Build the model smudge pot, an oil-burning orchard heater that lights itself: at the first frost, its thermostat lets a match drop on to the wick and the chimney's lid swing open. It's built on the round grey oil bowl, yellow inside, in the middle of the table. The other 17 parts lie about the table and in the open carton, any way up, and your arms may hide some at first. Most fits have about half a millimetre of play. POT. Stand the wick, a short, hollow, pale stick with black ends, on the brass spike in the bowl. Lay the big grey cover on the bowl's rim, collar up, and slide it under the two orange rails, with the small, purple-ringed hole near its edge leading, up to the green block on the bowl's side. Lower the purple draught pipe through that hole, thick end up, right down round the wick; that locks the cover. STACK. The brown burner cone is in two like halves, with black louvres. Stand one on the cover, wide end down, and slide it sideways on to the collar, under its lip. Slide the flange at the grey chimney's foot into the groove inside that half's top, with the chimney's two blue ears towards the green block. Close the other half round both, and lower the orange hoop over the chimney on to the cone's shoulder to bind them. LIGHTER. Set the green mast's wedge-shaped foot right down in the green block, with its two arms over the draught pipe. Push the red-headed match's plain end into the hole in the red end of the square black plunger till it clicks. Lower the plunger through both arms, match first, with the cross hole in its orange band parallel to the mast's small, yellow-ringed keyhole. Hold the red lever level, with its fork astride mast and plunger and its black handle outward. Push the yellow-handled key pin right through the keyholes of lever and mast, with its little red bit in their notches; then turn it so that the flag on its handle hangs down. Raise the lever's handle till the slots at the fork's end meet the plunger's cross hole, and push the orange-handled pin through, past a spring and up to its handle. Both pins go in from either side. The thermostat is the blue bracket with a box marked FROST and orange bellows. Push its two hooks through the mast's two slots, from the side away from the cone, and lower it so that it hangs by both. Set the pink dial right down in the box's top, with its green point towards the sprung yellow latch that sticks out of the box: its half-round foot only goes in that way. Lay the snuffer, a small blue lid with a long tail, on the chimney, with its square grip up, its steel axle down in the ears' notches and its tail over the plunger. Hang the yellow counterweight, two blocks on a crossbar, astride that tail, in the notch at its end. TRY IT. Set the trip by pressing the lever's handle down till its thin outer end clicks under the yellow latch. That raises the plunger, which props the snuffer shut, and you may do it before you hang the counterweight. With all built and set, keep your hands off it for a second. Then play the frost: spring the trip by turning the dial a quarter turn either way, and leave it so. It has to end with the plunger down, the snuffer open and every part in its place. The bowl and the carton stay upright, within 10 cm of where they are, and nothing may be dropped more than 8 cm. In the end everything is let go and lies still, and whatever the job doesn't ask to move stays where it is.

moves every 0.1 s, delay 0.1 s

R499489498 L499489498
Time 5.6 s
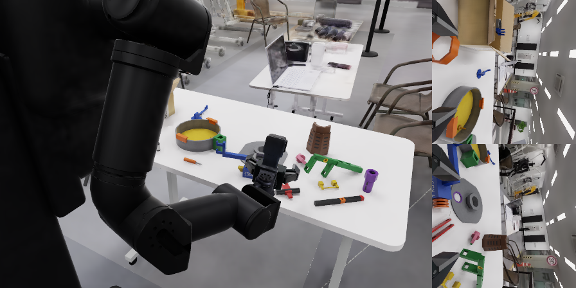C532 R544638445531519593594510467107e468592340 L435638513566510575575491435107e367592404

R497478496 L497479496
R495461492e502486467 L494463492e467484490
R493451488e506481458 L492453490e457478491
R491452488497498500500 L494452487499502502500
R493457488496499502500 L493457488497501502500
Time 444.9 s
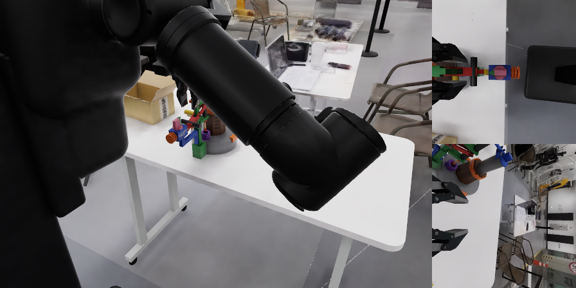C532 R532600459530547583594498467061e535561332 L480608477501600500412501547032e408514502

R529525486495495500514 L498488501498495498500
R520516490497497500505 L499492500499497499500
R518517490497497500500 L498494500498494499500
R522520489496495500500 L496496499496491499500
R529525486495494500500 L495496500495489498500
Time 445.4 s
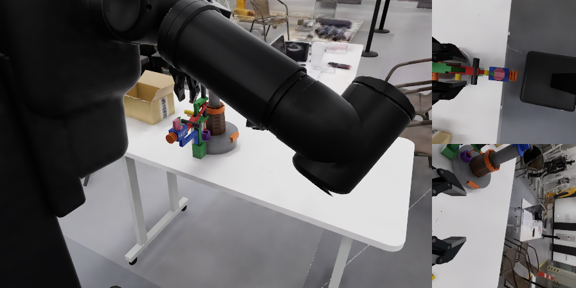C532 R542609454523551583597498474070e538552329 L479605477503600497408504538032e404513503

R520516491497496500500 L498497499496493498500
R520516491497497500500 L497498499496493498500
R522519490496495500500 L496498498495490498500
R529524487495495499500 L495498498495489498500
R519515492497497500500 L497499499497493498500
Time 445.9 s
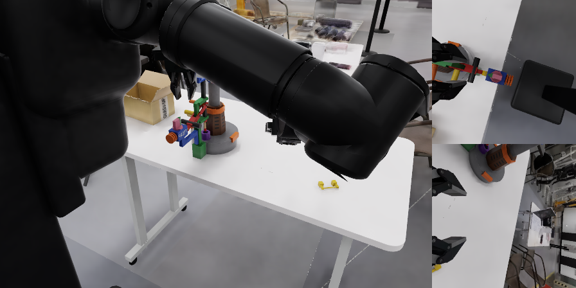C532 R553619449515557581599497484070e540548328 L477603476507599490403509522032e397514504

R519515492498497500500 L496499499496493498500
R522519490497494501500 L495498499495490498500
R529524487496494500500 L495497499494489498500
R519514493497497500500 L497499499496493499500
R518514493498498500500 L496500501497493498500
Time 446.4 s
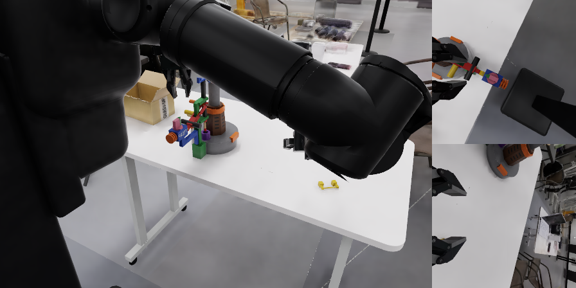C532 R564627444508561579600497492070e540550330 L475602476512598484401513507032e390516505

R521519492497495501500e496515505 L495499502495490498500
R528525488496495501500 L493499504494489498500
R519514494498497501500 L496500503497493498500
R519513495498497500500 L495500503497492499500
R522518493497495500500 L493500504495490498500
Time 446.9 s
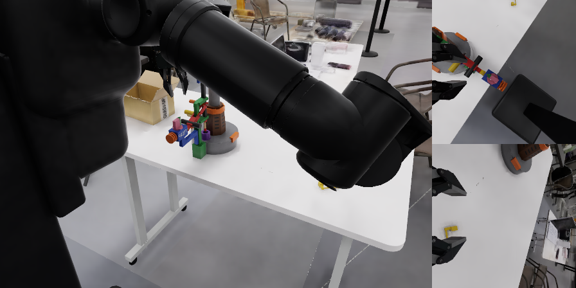C532 R573636440500565576600498502070e539555333 L472601477517596479402516491032e384517505

R527523490496495501500 L492500508494489498500
R517514495498497501500 L494501505496493499500
R517515499499497500500 L494501506496491498500
R519522499498495500500 L492500508494486497500
R517520500498497501500 L492501508495488498500
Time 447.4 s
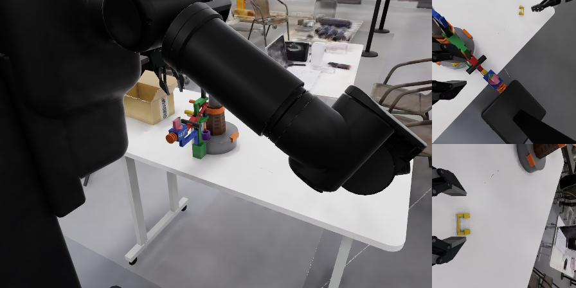C532 R584646435493570571599499511070e539562340 L469600481526593474406518471032e375520504

R510513506 L493503509494488498500
R505511509500499500500 L493505512492485497500
R500508507 L494511518492482497500
R499502505 L497515520492482497500
R499501502 L498518520491482498500
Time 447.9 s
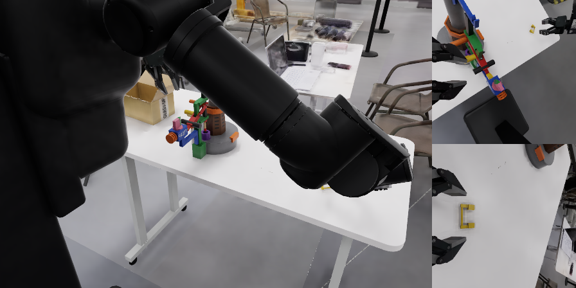C532 R587651437492570571599499512070e538567347 L467603487538588471418517446032e366524502

R498501501 L498518518492484498500
L498512512495490499500
L498510510496491499500
L500509510496491498500
L498510510496492499500
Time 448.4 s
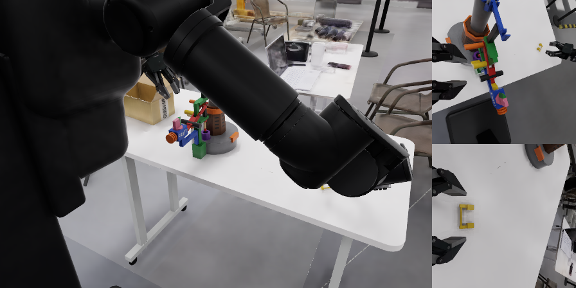C532 R586651438492570571599499512070e538567347 L466609494547583470431513428032e363528501

L499508508497493499500
L499507507498494499500
L499507506497495499500
L499506506497495499500
L499506507498494500500
